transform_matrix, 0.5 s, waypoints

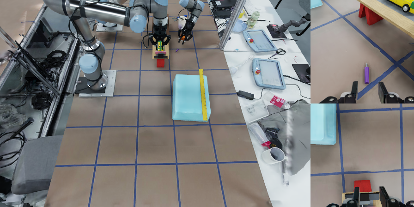R 463 -277 258, -1 -4 -100, -100 2 0, 33. L 658 14 59, -44 -55 -71, -78 62 1, 34. Camera 434 -1117 997, 0 49 -87, 100 -1 -1
right matrix: -0.018 -1.000 -0.006 0.463 -0.999 0.018 -0.043 -0.277 0.043 0.005 -0.999 0.258; gripper: 0.033
left matrix: -0.435 -0.784 -0.442 0.658 -0.559 0.620 -0.550 0.014 0.706 0.007 -0.708 0.059; gripper: 0.034

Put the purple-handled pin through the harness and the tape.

right matrix: -0.019 -1.000 -0.006 0.463 -0.999 0.019 -0.041 -0.277 0.041 0.005 -0.999 0.258; gripper: 0.032
left matrix: -0.449 -0.772 -0.450 0.631 -0.549 0.635 -0.543 -0.019 0.705 0.003 -0.709 0.016
